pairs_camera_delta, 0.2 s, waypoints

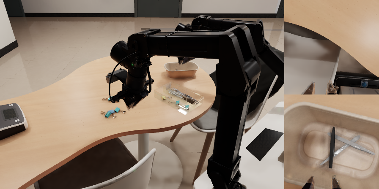R 210 -168 1156, -17 57 81, 95 -14 29, 19. L -38 40 730, -18 72 67, 72 -37 59, 14. Camera 565, 0 -85 -53

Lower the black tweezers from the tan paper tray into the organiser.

R: position x=+4 y=-1 z=+7 rotation rx=-1.0 ry=+0.5 rz=+0.9 grip=+1 | L: position x=+0 y=+0 z=+0 grip=+1
